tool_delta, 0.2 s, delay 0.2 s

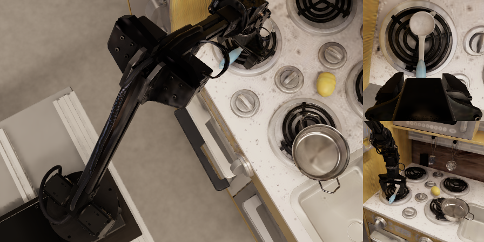R 98 858 330, -1 100 -2, 71 -1 -70, 56. Camera 923, 0 97 23, 100 0 0

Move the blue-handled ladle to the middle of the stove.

R501495505500502503500
